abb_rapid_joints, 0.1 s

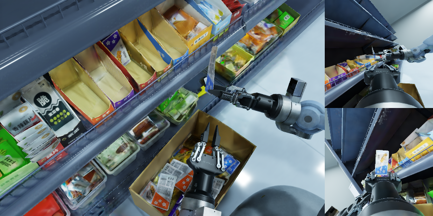R joints -80 68 18 98 59 9 -36, 439 -88 615, 79 58 21, 56 -53 -64, 59. L joints 69 -53 6 -97 -7 -34 13, 367 -23 578, 52 -85 9, -80 -53 -29, 22. Camera 228 291 1179, 38 -37 -85, -69 -72 0
T_ROB_R: MoveAbsJ [-80.2,67.7,17.7,97.6,59.0,8.7,-36.0], vmax, fine, tool0;
T_ROB_R: g_MoveTo 58.6;
T_ROB_L: MoveAbsJ [69.1,-53.1,6.2,-97.4,-7.4,-33.5,12.9], vmax, fine, tool0;
T_ROB_L: g_MoveTo 21.7;

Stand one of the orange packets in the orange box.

T_ROB_R: MoveAbsJ [-76.5,63.8,18.4,97.7,51.2,10.5,-34.6], vmax, fine, tool0;
T_ROB_R: g_MoveTo 52.4;
T_ROB_L: MoveAbsJ [65.9,-49.0,5.9,-98.2,-1.7,-28.8,16.1], vmax, fine, tool0;
T_ROB_L: g_MoveTo 21.8;
